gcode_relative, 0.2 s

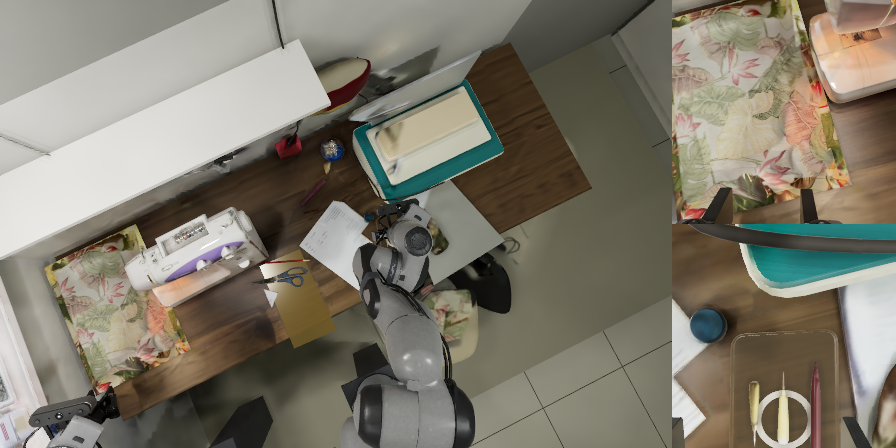R 471 -563 110, 18 -5 -98, -21 -98 1, 88. L 388 306 376, 42 -3 -91, -22 -97 -7, 42. Camera 422 -338 1489, 10 -5 -99, -41 -91 0

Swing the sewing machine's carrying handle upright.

T1 G91 G1 X-12.6 Y-3.1 Z24.5 A0.1 B0.1 C0.1 S87.9
T2 G91 G1 X14.3 Y-14.0 Z-2.0 A1.6 B0.1 C-3.7 S42.3
